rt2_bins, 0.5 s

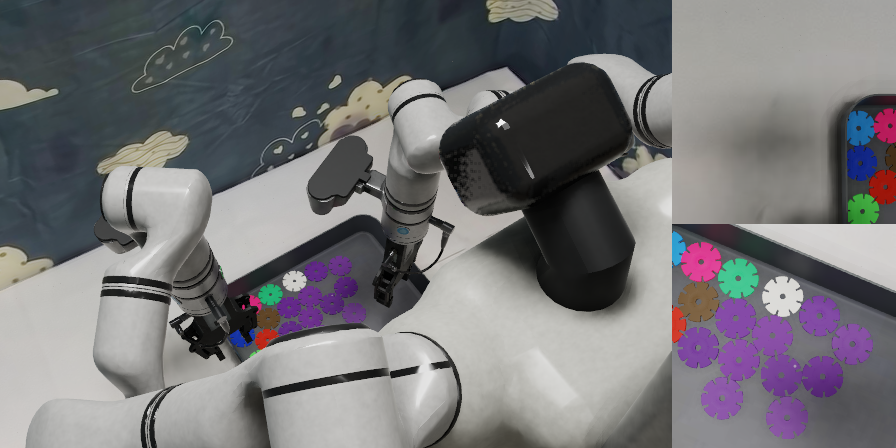R 252 -41 56, 4 1 -100, 42 -91 0, 40. L 282 183 92, 1 -14 -99, -2 -99 14, 31. Camera -178 343 1019, 47 -32 -82, -56 -83 0

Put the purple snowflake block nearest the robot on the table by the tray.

0 121 141 118 126 133 107 93 128 128 118 128 128 128 129
